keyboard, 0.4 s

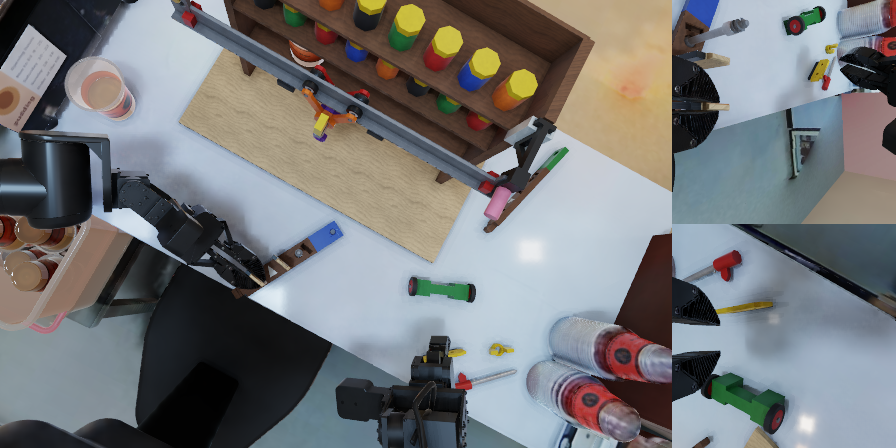R 249 736 -154, 41 89 19, -12 -15 98, 23. L -70 756 -28, 67 50 -55, -63 0 -78, 6. Camera 840, 9 99 9, 100 -9 0

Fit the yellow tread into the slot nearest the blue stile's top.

R> d11 f8 s20 k6 q3 l5 L> a1 x6
